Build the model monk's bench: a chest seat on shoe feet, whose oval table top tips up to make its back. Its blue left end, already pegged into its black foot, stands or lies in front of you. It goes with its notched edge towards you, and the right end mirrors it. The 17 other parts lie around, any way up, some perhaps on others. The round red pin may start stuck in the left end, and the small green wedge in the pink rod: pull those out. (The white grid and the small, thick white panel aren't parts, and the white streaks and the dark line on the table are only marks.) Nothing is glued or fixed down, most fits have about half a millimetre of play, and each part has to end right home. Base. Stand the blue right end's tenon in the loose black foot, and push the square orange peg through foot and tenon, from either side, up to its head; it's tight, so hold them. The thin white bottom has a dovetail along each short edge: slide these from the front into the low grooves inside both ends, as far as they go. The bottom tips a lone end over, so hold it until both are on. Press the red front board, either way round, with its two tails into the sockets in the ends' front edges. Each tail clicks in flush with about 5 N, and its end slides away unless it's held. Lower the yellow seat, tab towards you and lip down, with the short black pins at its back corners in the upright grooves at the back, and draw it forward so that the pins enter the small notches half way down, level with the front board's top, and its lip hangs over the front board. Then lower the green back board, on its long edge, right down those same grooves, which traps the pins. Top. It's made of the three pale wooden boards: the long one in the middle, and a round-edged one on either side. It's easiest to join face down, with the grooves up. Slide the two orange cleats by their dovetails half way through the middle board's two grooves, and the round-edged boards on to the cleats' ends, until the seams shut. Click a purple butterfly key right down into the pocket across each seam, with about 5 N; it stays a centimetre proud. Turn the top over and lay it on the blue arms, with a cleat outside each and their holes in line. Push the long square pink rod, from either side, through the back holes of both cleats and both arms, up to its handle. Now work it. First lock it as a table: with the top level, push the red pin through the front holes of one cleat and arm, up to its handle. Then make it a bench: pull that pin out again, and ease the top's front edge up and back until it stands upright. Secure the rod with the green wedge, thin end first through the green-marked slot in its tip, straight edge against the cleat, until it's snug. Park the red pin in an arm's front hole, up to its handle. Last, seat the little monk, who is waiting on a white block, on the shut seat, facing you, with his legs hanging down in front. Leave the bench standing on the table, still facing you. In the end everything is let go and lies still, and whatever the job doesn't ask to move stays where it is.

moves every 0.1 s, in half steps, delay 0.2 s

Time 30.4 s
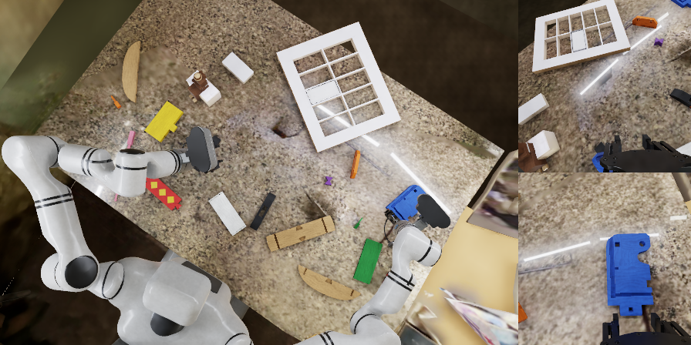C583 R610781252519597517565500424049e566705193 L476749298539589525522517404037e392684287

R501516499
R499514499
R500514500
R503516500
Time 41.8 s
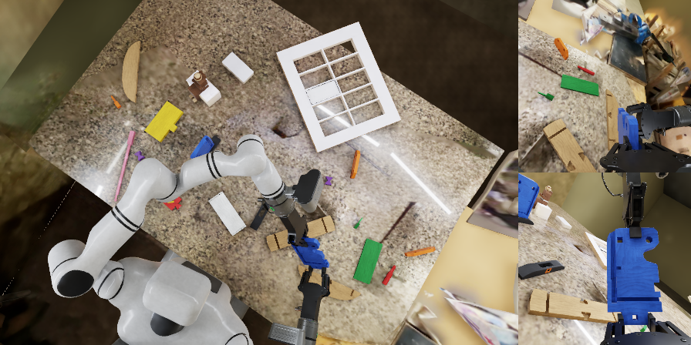C583 R547765218523529593583444497036e480726123 L536744236542568440464452420012e451696272

hold
hold
hold
hold
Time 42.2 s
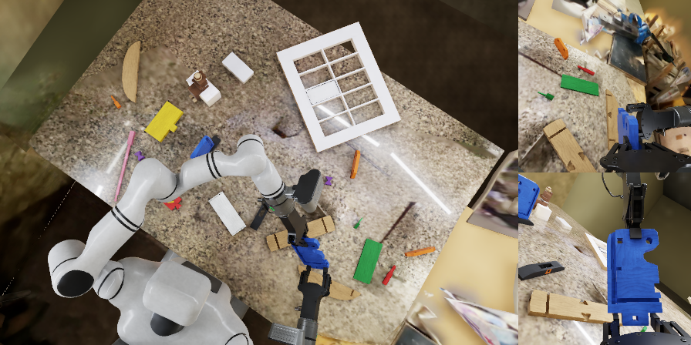C583 R547765219523529593583444497047e480726123 L536744236542568440464452420012e452696272

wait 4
R495494479 L505508521501502499490
R489488458 L508514542503504500490
R491494468 L496514534511512497490
R497500489 L484508509519522493490e513482482
R500500497 L475508507524528492490
R500500497 L472506513524528492490
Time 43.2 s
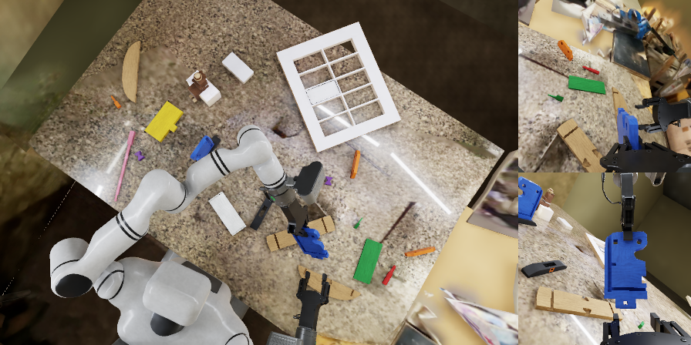C583 R546763213523529593582443497047e478724122 L536746243541570442456459420012e457691266

R498500496 L471502509522530493490
Re505488491 L469502507522530493490
Re504488490 L469500507521530495490
R498502496 L469500510521532495490
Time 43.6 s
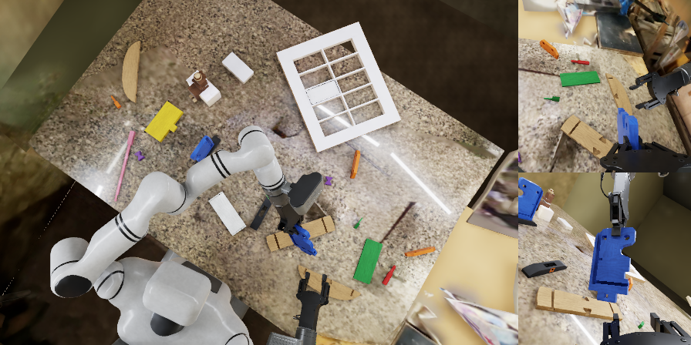C583 R546763213523529593582443497047e478723122 L531747245533577446437475426012e457688265

R498500496 L469500510521532495490
L471498506520532496490
R500500497 L471500509520532496490
L474498509520532496490
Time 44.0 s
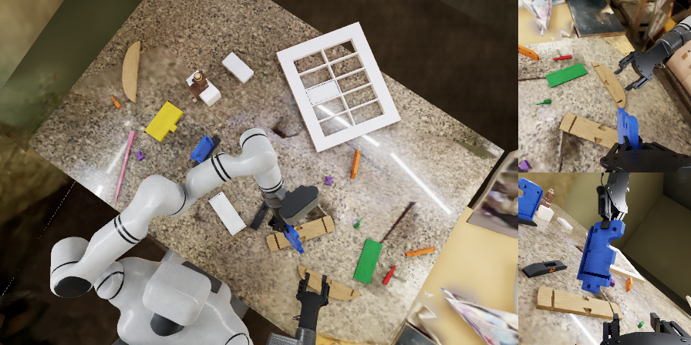C583 R546763213523529593582443497047e478722121 L525747246525584451420489440012e458685264

R498500496 L474498511521532497490
R498500496 L474498511521532497490
L475498510521532497490e496490502
R499500499 L475498513520534496490
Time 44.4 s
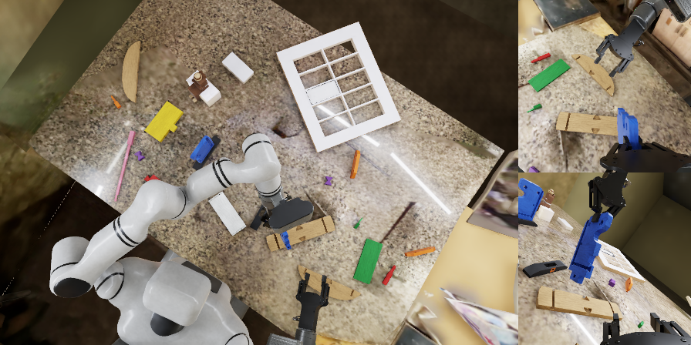C583 R546763212523529593582444497047e478722121 L519747248517590459408499460012e459682262

R500500500 L477500514518534498490
R499500501 L475500516520532499490
R500500503 L479498511520534499490
L480498514520536499490e503492494
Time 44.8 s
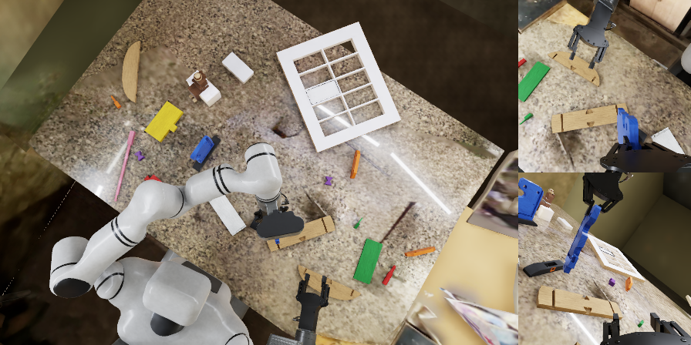C583 R546763212523529593583444497047e478722121 L514746250510594469401506484012e458680262

R500500503 L483500517518532500490
L484500512518534500490
R499500504 L485502514518534500490
R499502504 L487502512518534500490
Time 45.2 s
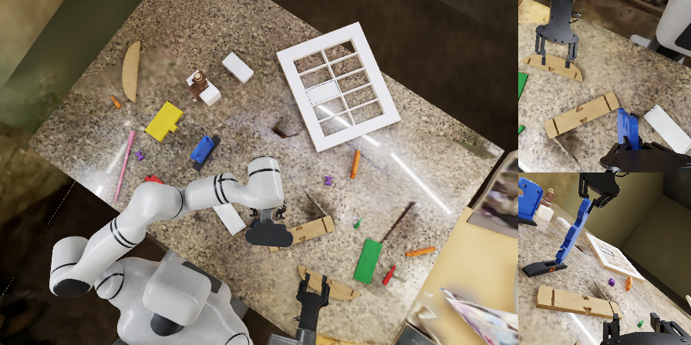C583 R546763212523529593582443497047e478722121 L511746253505598480401507510012e458679261

Re505494494 L488508513518534500490
Re505494494 L489510512518536500490
R501500501 L492518512516528501490
L496520510513522501490
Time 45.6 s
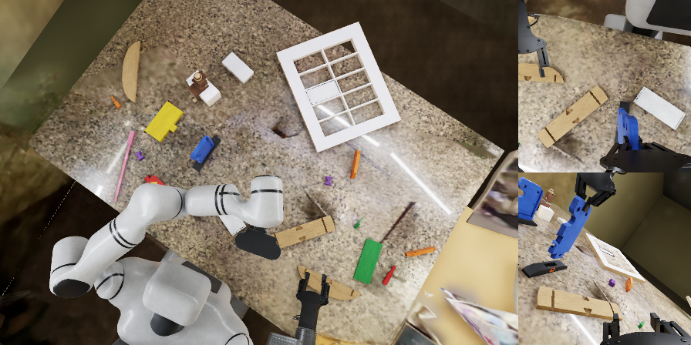C583 R546763213523529593582443497047e479721121 L508747255501600492407504536012e458678261

R499500501 L497518506509514502490
R499500501 L499516501503506503490
R499500501 L500516500
R499502501 L499516501
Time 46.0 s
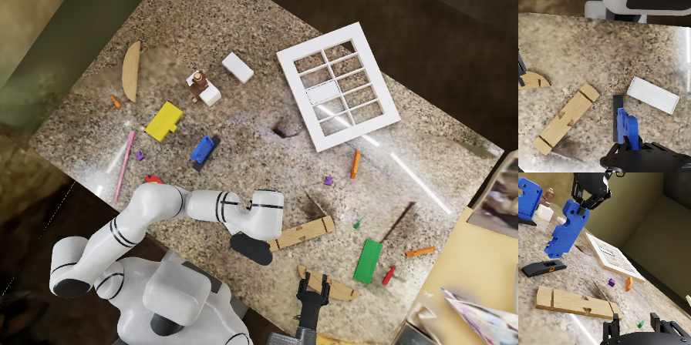C583 R546763213523529593582443497047e479721120 L508750257500600499413500549012e458679262

R499502501 L497518500
R500500503 L499518501
L499512501
L497508503
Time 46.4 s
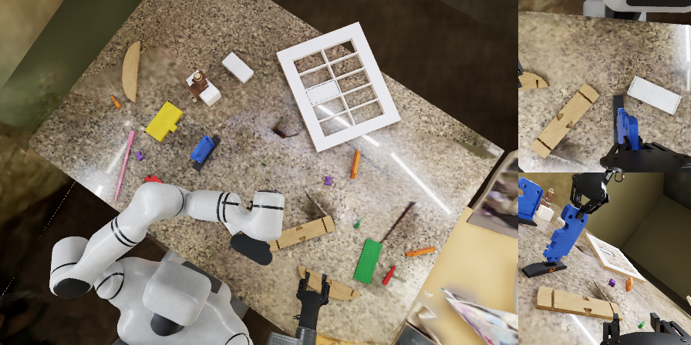C583 R546764213523529593582443497047e479721120 L508752257500600500413500549012e458680262

L497504500
L499504501
hold
hold
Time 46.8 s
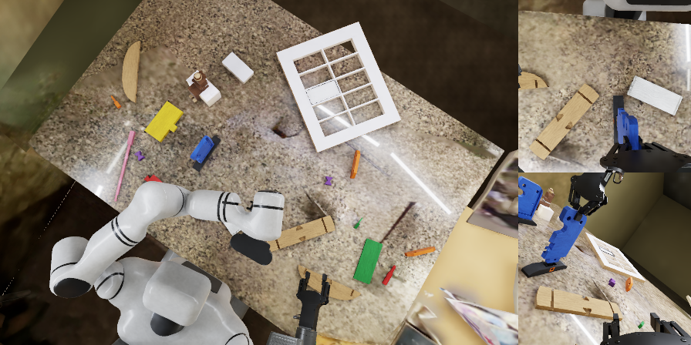C583 R546764213523529593582443497047e479721120 L508753257500600500413500549012e458681263

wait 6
L500504500
L499506499
L499508499
L499508499501500499490
L500506500
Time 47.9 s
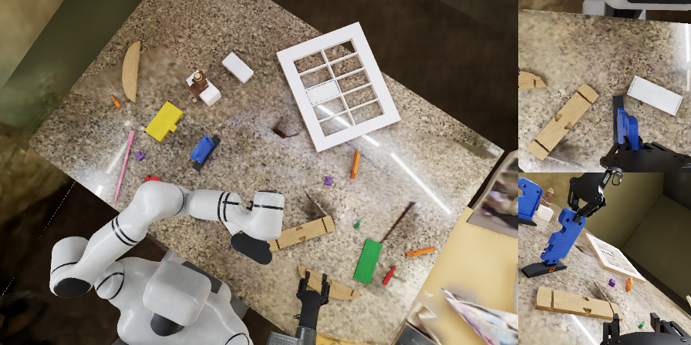C583 R546764214523529593582444497048e479721120 L507754257499600500413500549012e458681263

hold
L501500501
L500502500
L500504500
